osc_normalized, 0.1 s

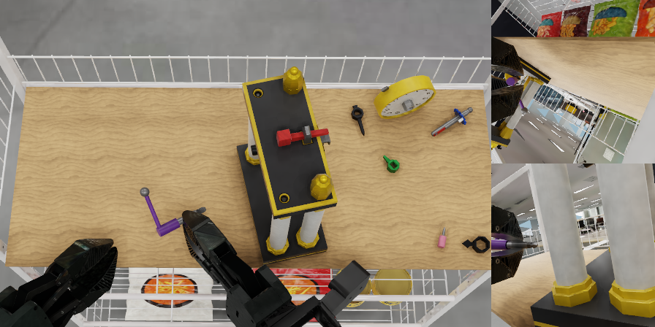R 518 104 74, 76 63 -14, -22 5 -97, 7. L 478 205 75, 73 -64 -25, 48 21 85, 12. Camera 238 30 1025, 35 0 -94, 1 -100 0

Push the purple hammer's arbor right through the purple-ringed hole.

[0.000, 0.000, 0.000, 0.000, 0.000, 0.000, 0.97, -0.007, -0.005, 0.002, -0.083, 0.078, 0.012, 0.44]
